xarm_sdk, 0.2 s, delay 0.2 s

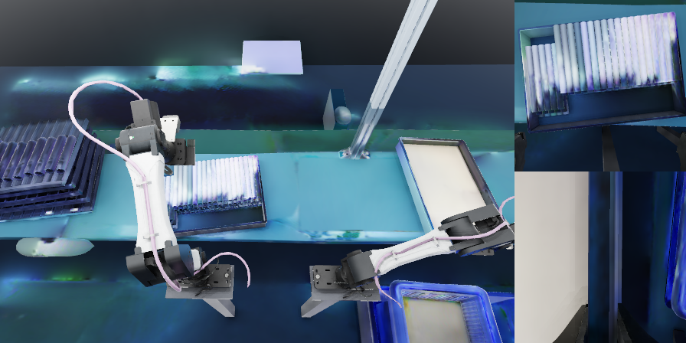R 165 -749 75, 30 -31 -90, -95 -1 -31, 13. L 270 278 476, 47 0 -88, 3 -100 1, 90. Camera -185 26 1155, 51 2 -86, 2 -100 -2
right.set_servo_cartesian([165.4, -748.8, 75.2, -160.9, -17.2, -95.4])
right.set_gripper_position(122)
left.set_servo_cartesian([270.4, 277.6, 476.3, 179.3, -27.9, 1.8])
left.set_gripper_position(850)

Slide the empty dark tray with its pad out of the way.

right.set_servo_cartesian([157.4, -760.2, 42.5, -166.3, -22.1, -93.5])
right.set_gripper_position(0)
left.set_servo_cartesian([270.3, 277.6, 476.3, 179.3, -27.9, 1.8])
